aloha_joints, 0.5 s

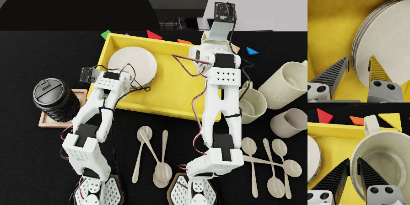R joints 2 3 -20 62 -87, 299 -143 179, 71 -3 -71, -5 -100 -1, 3. L joints 5 14 3 51 3, 279 61 58, 38 -7 -92, 91 -18 38, 22. Camera -14 -1 559, 42 -3 -91, -1 -100 3
[0.095, 0.247, 0.054, 0.887, 0.051, 0.20, 0.040, 0.058, -0.352, 1.087, -1.523, 0.03]

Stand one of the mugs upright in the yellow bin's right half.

[0.095, 0.247, 0.054, 0.887, 0.051, 0.20, -0.049, 0.233, 0.021, 0.540, -1.522, 0.00]
